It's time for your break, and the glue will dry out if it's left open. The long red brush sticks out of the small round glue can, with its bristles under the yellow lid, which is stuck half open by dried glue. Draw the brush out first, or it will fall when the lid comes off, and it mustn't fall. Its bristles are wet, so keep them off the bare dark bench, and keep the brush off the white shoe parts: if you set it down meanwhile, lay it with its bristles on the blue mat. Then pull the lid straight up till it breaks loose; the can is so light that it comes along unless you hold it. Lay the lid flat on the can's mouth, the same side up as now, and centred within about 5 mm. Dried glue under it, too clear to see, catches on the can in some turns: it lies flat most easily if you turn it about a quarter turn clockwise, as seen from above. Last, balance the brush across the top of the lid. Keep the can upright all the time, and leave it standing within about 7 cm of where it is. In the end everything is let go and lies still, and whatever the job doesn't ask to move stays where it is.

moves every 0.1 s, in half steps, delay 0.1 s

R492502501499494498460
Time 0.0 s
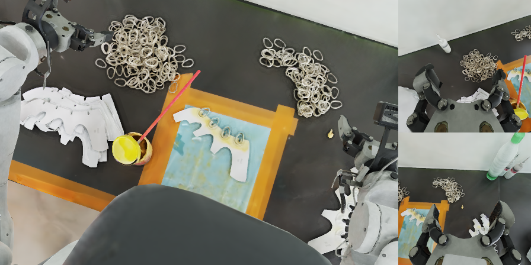C579 R585708297518556581597503477121e556705177 L450709352547561564580502440120e407698239

R484502502500488494460
R465506502499476485460
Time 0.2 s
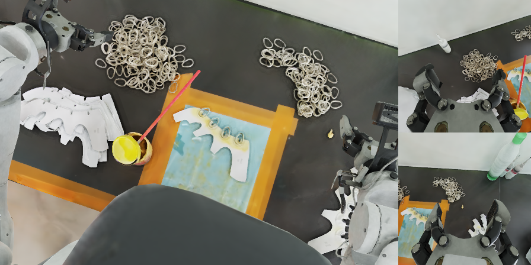C579 R584708298516555582598501480089e557705176 L450709352547561564580502440120e407698239

R448508502498466482460
R433510502496456478460
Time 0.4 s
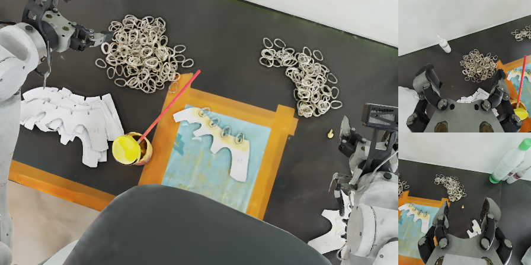C579 R579709298510555583600494492063e559704175 L450709352547561564580502440120e407698239

R427510503497448473474
R422512502498446471490
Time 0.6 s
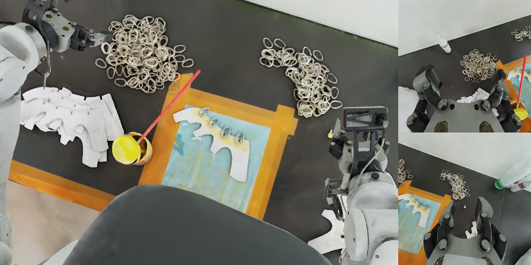C579 R573709298502555583599487506043e562703173 L450709352547561564580502440120e407698239

R425512503498448471500
R425512505496448472500
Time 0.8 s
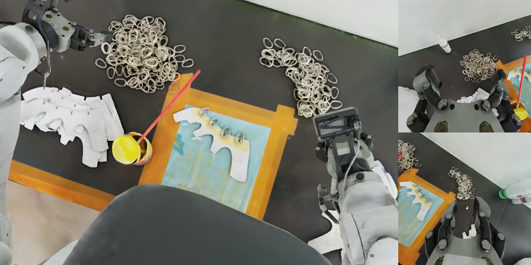C579 R565710298491556582594477526037e567701173 L450709352547561564580502440120e407698239

R427512504496448472500
R425510505498448471500
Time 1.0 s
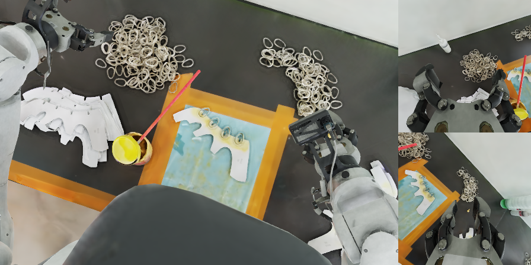C579 R557712299482559579584468543037e572700174 L450709352547561564580502440120e407698239

R425510505498448471500
R425510505498448471500
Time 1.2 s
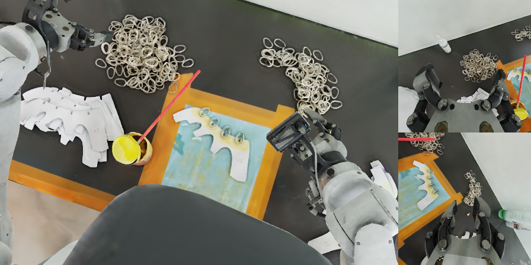C579 R547713299471563573567458562037e577698179 L450709352547561564580502440120e407698239

R426508507498448471500
R426508507497446473500e549470572
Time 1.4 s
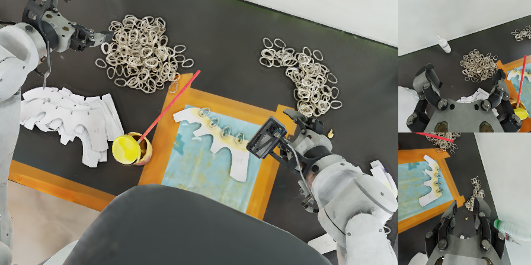C579 R539715299465566566549453574037e580697185 L450709352547561564580502440120e407698239

R427508509498446471500e550464582
R432510507498448469500
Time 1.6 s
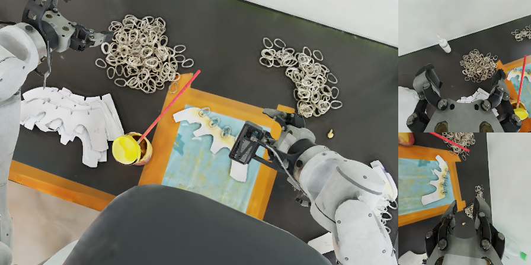C579 R533715299460570560534451580037e583695191 L450709352547561564580502440120e407698239

R426508507498448471500
R424508508499448473500e535440604
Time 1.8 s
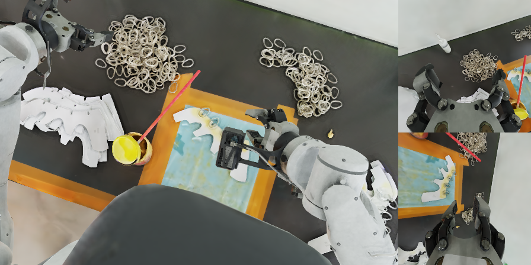C579 R524717299457576549507449586037e587691202 L450709352547561564580502440120e407698239

R426508507499446473500e550404618
R437510507499446466500
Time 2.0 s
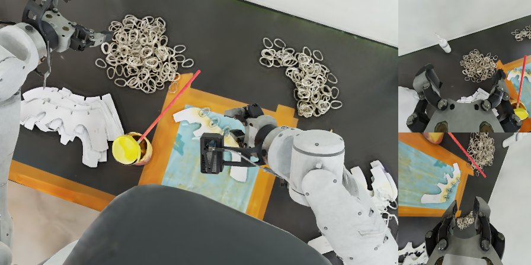C579 R515718299455580540486450585037e590683213 L450709352547561564580502440120e407698239

R438510509499448466500
R429508508499446468500e485366632
